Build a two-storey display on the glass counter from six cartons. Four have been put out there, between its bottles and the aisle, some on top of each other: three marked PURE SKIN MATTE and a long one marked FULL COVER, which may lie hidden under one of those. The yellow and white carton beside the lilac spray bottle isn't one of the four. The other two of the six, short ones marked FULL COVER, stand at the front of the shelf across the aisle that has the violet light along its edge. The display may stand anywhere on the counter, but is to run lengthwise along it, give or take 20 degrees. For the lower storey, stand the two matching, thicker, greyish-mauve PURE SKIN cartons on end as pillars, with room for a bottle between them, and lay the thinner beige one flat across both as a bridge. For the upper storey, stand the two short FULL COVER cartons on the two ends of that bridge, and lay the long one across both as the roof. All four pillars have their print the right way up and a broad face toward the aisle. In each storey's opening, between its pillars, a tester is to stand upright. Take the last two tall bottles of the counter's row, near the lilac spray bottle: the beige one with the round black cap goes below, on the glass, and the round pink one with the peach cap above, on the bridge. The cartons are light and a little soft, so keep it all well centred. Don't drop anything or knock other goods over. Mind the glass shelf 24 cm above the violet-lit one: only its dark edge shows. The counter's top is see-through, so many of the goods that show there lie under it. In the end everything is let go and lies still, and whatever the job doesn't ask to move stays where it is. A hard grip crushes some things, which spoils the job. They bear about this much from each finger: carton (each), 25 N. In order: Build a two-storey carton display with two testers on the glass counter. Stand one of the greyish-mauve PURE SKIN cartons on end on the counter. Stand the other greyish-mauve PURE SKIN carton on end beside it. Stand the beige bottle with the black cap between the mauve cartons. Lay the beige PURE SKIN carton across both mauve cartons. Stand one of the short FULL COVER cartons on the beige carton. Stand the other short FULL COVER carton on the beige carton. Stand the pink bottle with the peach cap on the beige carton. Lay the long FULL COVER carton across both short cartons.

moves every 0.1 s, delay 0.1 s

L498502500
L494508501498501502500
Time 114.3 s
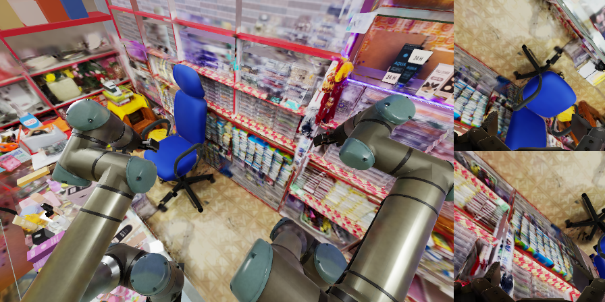C547 R600631383498587549400501496087 L419632373498588548400500497088

L487518501497503504500
L480528501495505506500
L472537498493507507500
L466544496491508508500
L461551492490509509500
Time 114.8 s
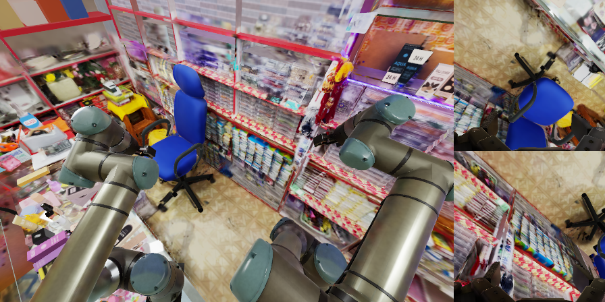C547 R600631383498587549400501496087 L410645373494591540401491505088

L458556487489510508500
L455560481488511507500
L454562475487512505500
L454564468487512504500
L457563462487513503500
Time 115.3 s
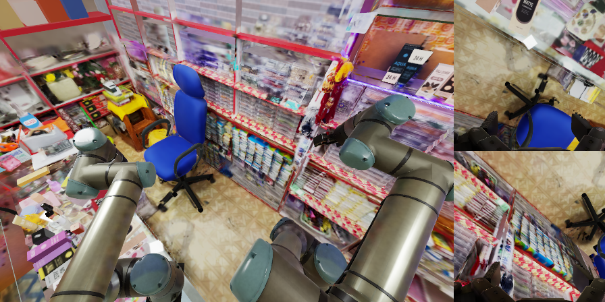C547 R600631383498587549400501496087 L387675361490597522405484528088

L461562457487513501500
L466558455488513499500
L471555453489511498500
L477549453491511497500
L483543455492510496500
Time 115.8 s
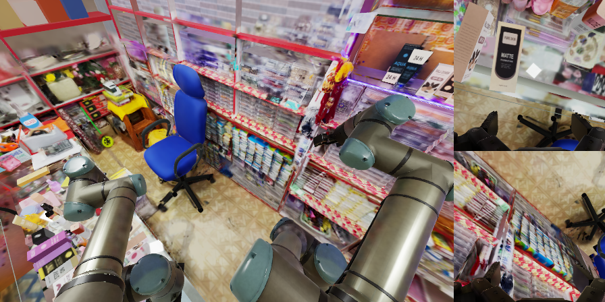C547 R600631383498587549400501496087 L375699342494600507411492546088

L488537459494509496500
L492529466496507496500
L495522474497505497500
L497513485498503498500
L499506494
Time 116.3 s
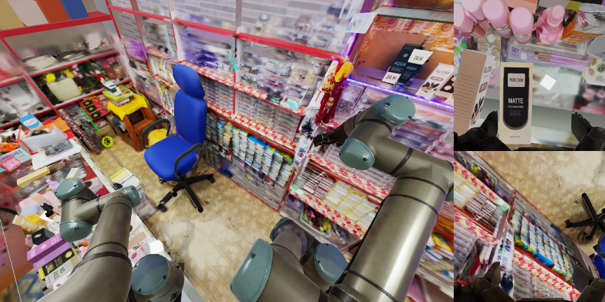C547 R600631383498587549400501496087 L371711328500600500417500555088

hold
hold
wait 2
L503504498500500500492
L507509497500500500492
L510512497500500500492
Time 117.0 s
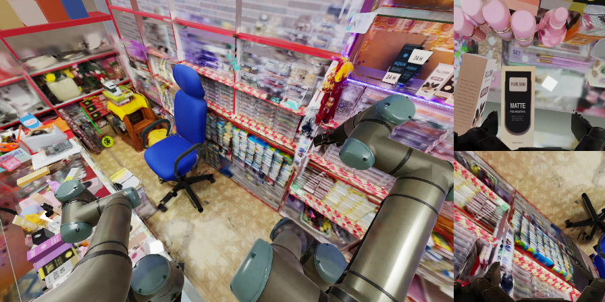C547 R600631383498587549400501496087 L373714327500600500417500555080

L510512498
L509512498
L508513498
L507514498
L506515498
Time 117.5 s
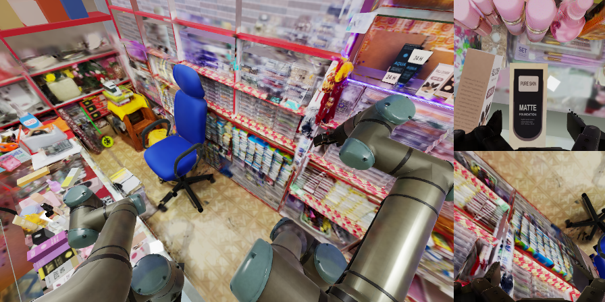C547 R600631383498587549400501496087 L376719326500600500417500555079

L505515499
L504515499500501500500
L502516500
L501516500
L500514501
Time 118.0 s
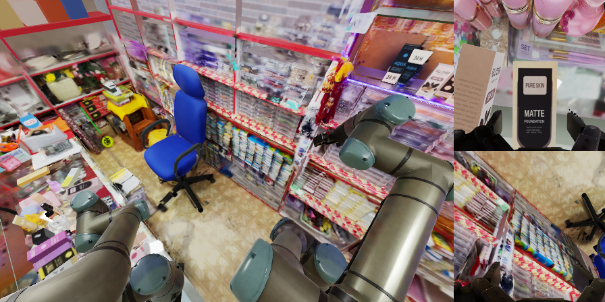C547 R600631383498587549400501496087 L377726325500600500417500556079

L501512500
L500509500
L501507500
L500504501
L500503500
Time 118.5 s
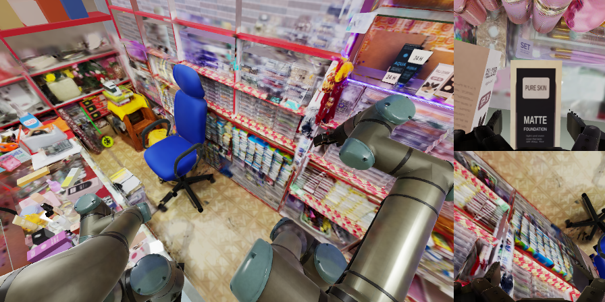C547 R600631383498587549400501496087 L377730325500600500417500556079

L500502501500500500477
L500501500500500500477
L500500500500500500477
L500500500500500500493
hold
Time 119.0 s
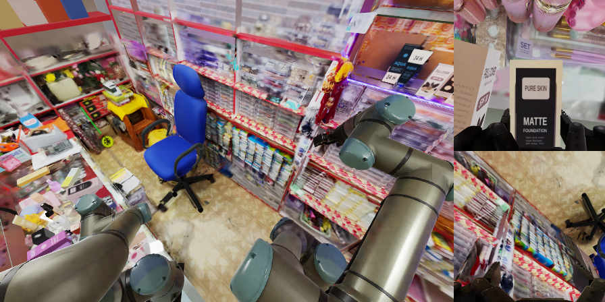C547 R600631383498587549400501496087 L377731325500600500417500556057

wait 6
L500492500
L500484500
L501470500
L501463500
L507460494501503500500
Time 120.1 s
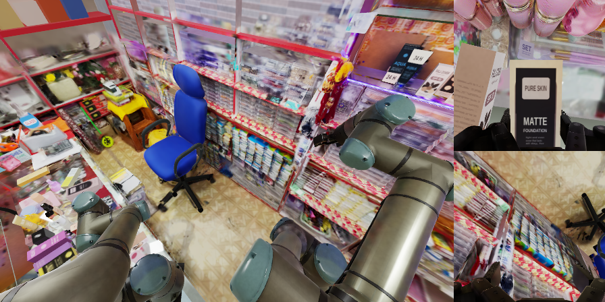C547 R600631383498587549400501496087 L378721324500600500417501556057

L513464489500506500500
L511478491500506500500
L504490497
hold
hold
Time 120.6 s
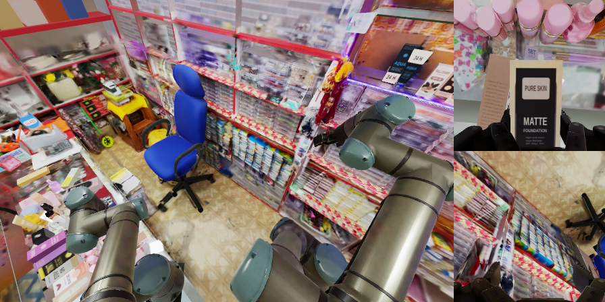C547 R600631383498587549400501496087 L381714322500600499420501561057

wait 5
L504500496501502500500
L508501492501504500500
L512503488500505500500
L513504488499506500500
L512504488499506500500
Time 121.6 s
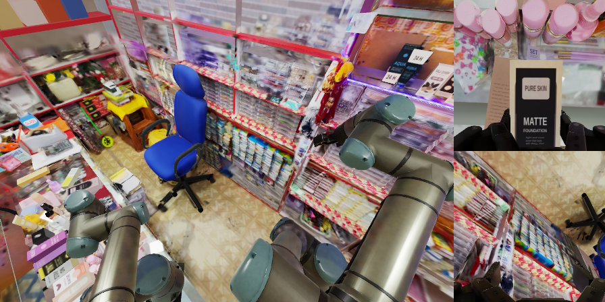C547 R600631383498587549400501496087 L384714319500600500424500565057

L512504488500506500500
L512504488500505500500
L512505488500506500500
L511505488500506500500
L511506488500506500500
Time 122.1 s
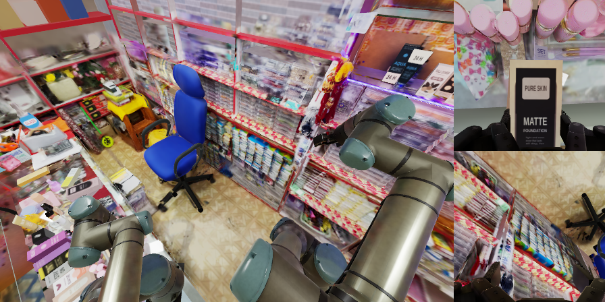C547 R600631383498587549400501496087 L389715314500600501430499572057

L508504492499504499500
L506507494499503499500
L504509495499502500500
L503508496
L501506499
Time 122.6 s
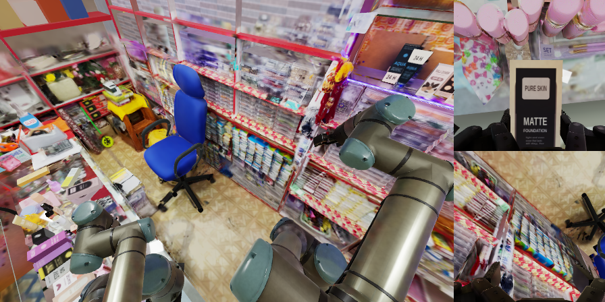C547 R600631383498587549400501496087 L392718311500600500434500575057

L500505500
L501506499
L501505498
L501504499
L500503499
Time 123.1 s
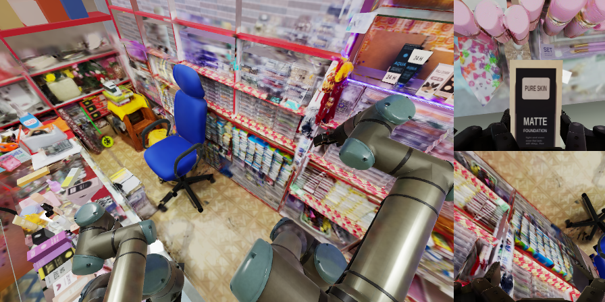C547 R600631383498587549400501496087 L392720311500600500434500575057

L500502499500500499518
L501501499500500499518
L501501499500500499518
L501501500500500500505
hold
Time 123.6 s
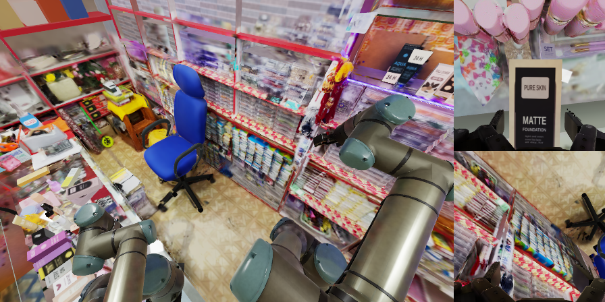C547 R600631383498587549400501496087 L392720311500600500434500575075

hold
hold
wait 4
L500492500
L500484500
L500476500500500500510
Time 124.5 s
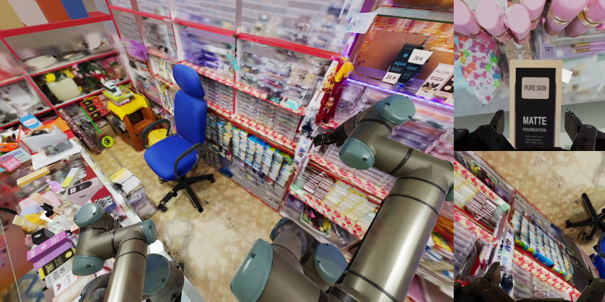C547 R600631383498587549400501496087 L392717311500600500434500575075

L500475500500500500510
L500484500500500500510
L499493501
hold
hold
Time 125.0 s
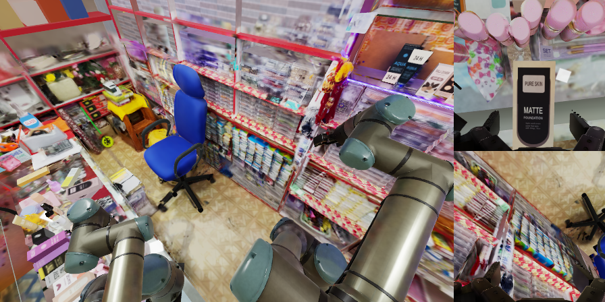C547 R600631383498587549400501496087 L392712311500600500434500575085

hold
hold
L499497503
L495489509500501500500
L488479519
L479470530500502500500
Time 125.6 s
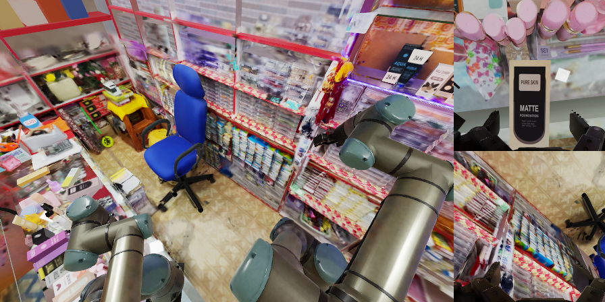C547 R600631383498587549400501496087 L390708314500600500434500575085

L471465540500502500500
L461462550500503500500
L452463558500503500500
L442468564500504500500
L433475568500504500500
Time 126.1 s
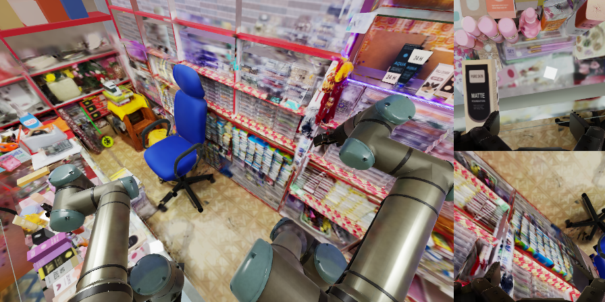C547 R600631383498587549400501496087 L368691340500600500438500579085

L425485568499504500500
L418495566499504500500
L414507561500504501500
L413516555500504500500
L416524546500503500500
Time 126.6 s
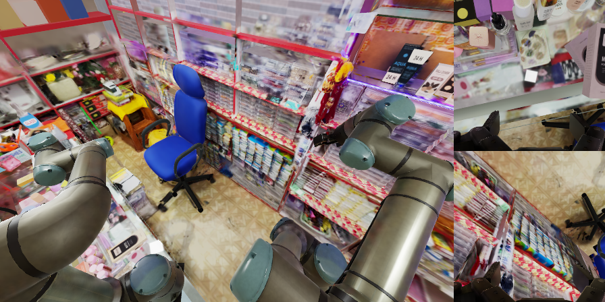C547 R600631383498587549400501496087 L334690366500600500443500582085

L421529537500503500500
L431532528
L442531520500502500500
L457525513
L473516507
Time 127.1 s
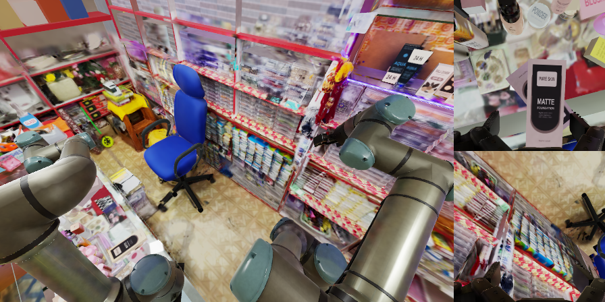C547 R600631383498587549400501496087 L303704379500600500446500584085

L488507503
L497502501
hold
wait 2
L500506500
L500512501500501500500
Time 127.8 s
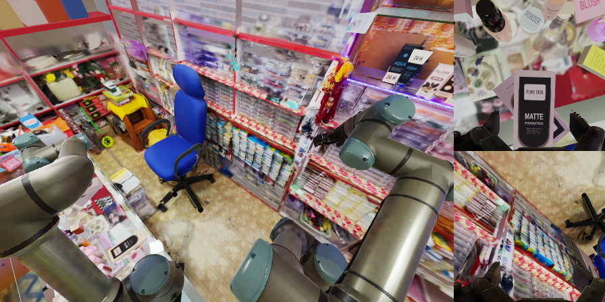C547 R600631383498587549400501496087 L301705379500600500446500584085

L500517501
L501517501
L501517501
L501517501
L501517500
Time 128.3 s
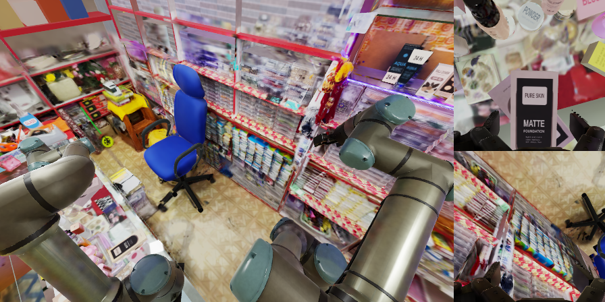C547 R600631383498587549400501496087 L301713380500600500446500584085

L501517500
L501514500
L500512500
L501508500
L501506500
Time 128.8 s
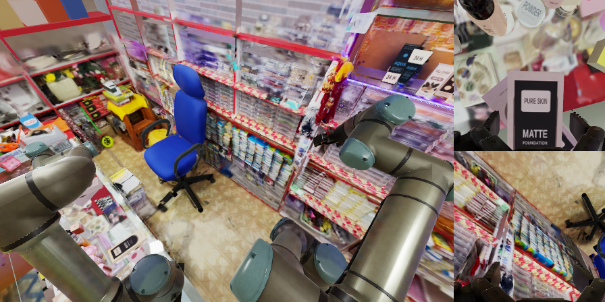C547 R600631383498587549400501496087 L301719380500600500446500584085

L501504500
L501503500
L501502500499501500477
L501501500499501500477
L500501500500501500477
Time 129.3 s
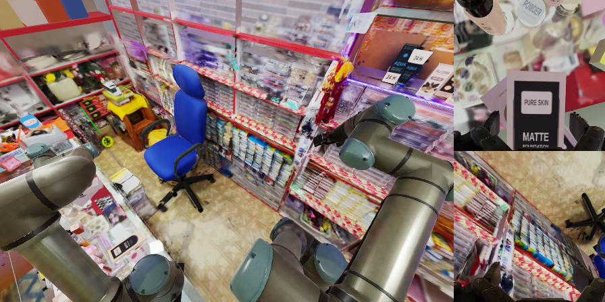C547 R600631383498587549400501496087 L301720380500600500447500585065

L500500501500500500493
hold
hold
hold
hold
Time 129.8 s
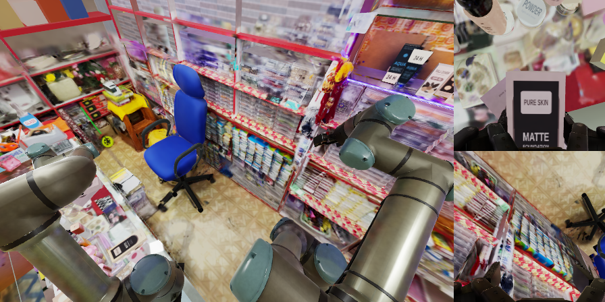C547 R600631383498587549400501496087 L301719380500600499447501585062

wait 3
L500492500
L500484500
L500468499496500507500
L500457498492499514500
L509447493488499518500
L518445487488499518500
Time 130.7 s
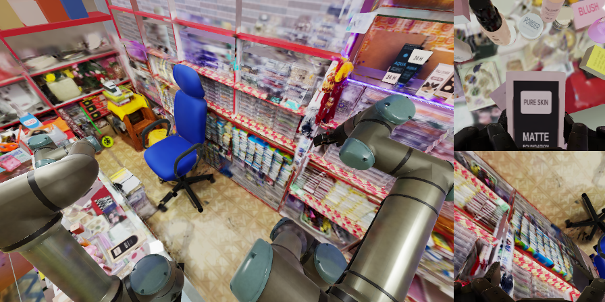C547 R600631383498587549400501496087 L303704378484598488446501584062

L529445482488499518500
L533448479489499518500
L537452477488499518500
L538453476488499518500
L540456475488499519500
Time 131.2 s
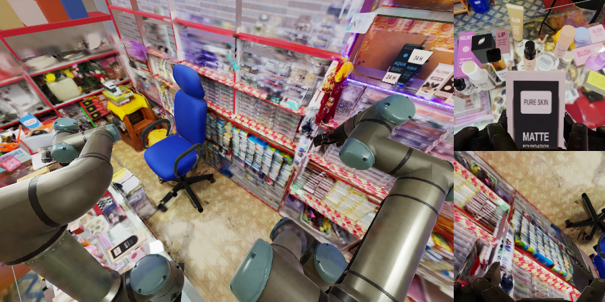C547 R600631383498587549400501496087 L318681369458585469445503583062

L540457474489499518500
L542459473488499518500
L542459474488499518500
L527474483493499512500
L511489493498500505500
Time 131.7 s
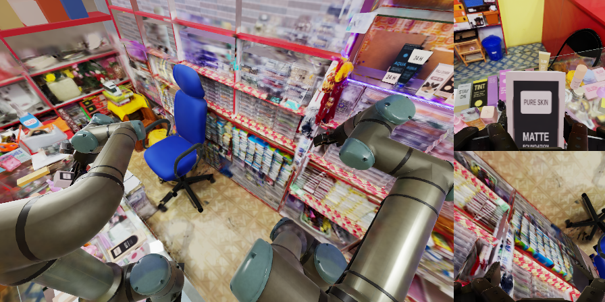C547 R600631383498587549400501496087 L335665359440567456443502582062

hold
hold
hold
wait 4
L502503500499499500500
L508513500497498501500
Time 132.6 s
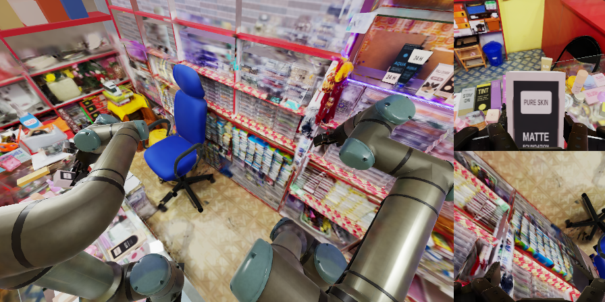C547 R600631383498587549400501496087 L335666359440567456442502582062

L517527500495497502500
L527541499492497504500
L533549496489496506500
L538553491487496509500
L540552486486496511500
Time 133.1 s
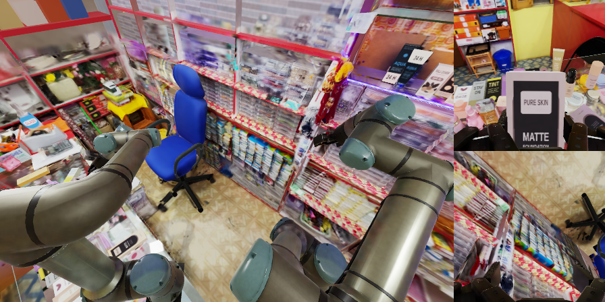C547 R600631383498587549400501496087 L348685357437554443437508577062

L540548480486497514500
L537541476486499517500
L534533473487501519500
L529524473488503520500
L525516474489504520500
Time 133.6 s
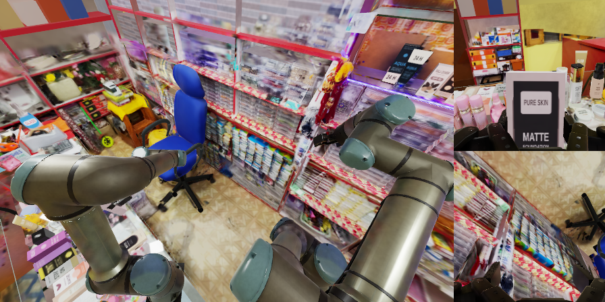C547 R600631383498587549400501496087 L363700346428525435434507575062

L520510477491505519500
L515504482493505516500
L510501487495505512500
L506500492497504508500
L503500497498502503500
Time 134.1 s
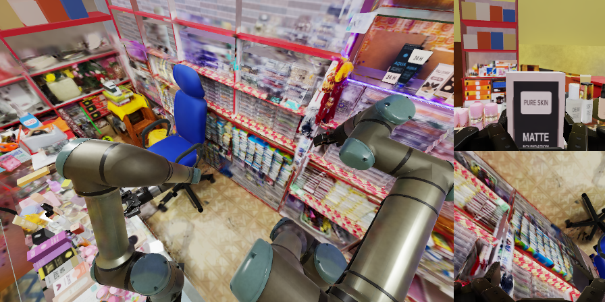C547 R600631383498587549400501496087 L369702338421501439439500579062

hold
hold
hold
hold
L501506501
L501512501
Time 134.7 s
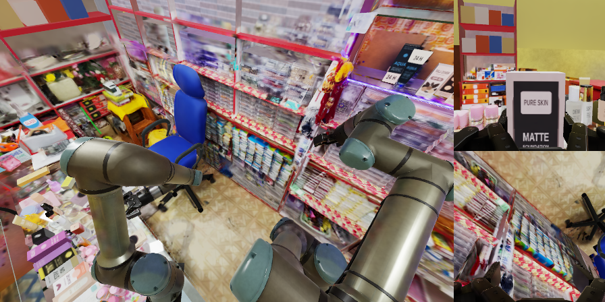C547 R600631383498587549400501496087 L370703338420500440440500580062

L501515501501500499500
L501514501
L500510500
L500508500
L500505499
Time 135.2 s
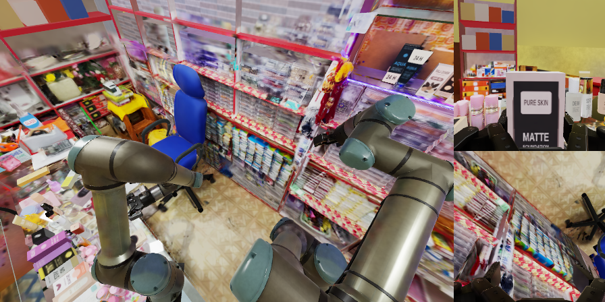C547 R600631383498587549400501496087 L370708339420501440440500580062

L500504500
L500503500500500500518
L500502500500500500518
L500501500500500500517
L500500500500500500505
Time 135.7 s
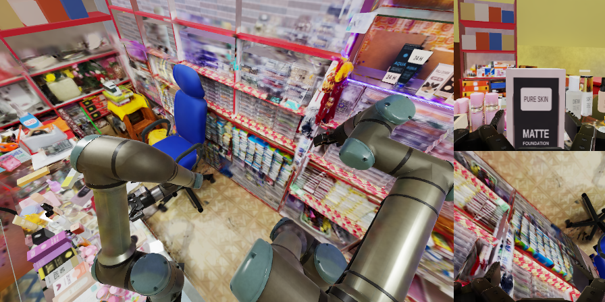C547 R600631383498587549400501496087 L370709339420501440440500580080

hold
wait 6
L505495504
L510490508
L520481515
L525475519
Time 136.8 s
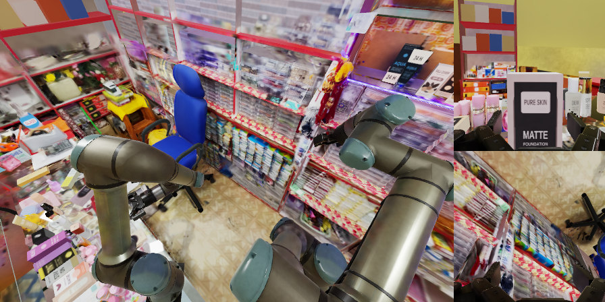C547 R600631383498587549400501496087 L374705342420501439439501580080

L529463522
L528455521
L517446512
L505442503
L489441492501500500505
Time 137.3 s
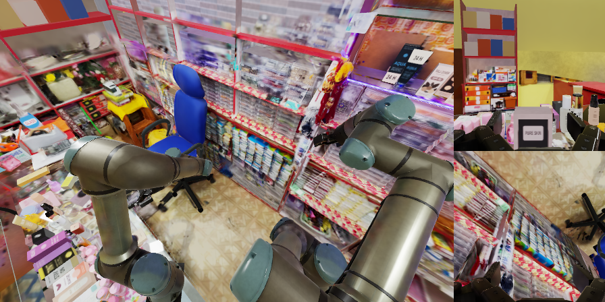C547 R600631383498587549400501496087 L382683348420501439439501580080

L482444487501500500505
L485466490501500500505
L494486496
hold
hold
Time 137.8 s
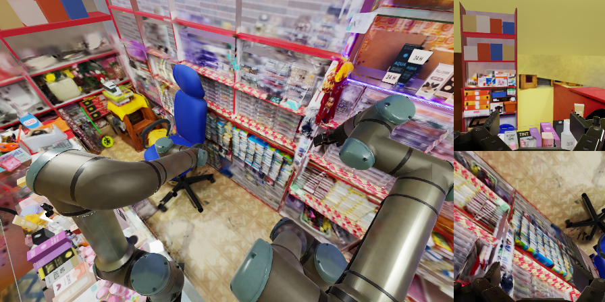C547 R600631383498587549400501496087 L378671345420501439439500580085

hold
L499502500502499500500
L498506499508496502500
L497513498516491504500
L497521498524486508500
L496528500530482510500
L494532503535477514500
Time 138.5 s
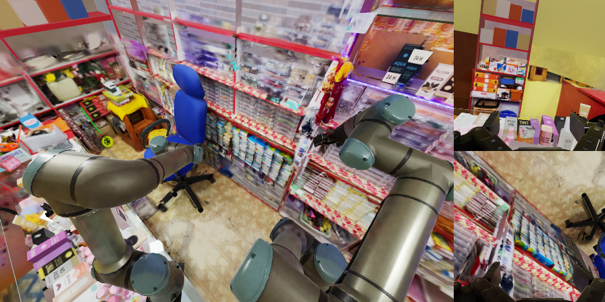C547 R600631383498587549400501496087 L377680344432515428428469562085

L493535507538473516500
L491537511539469518500
L489537515538468519500
L486535519536466520500
L484532521533466520500
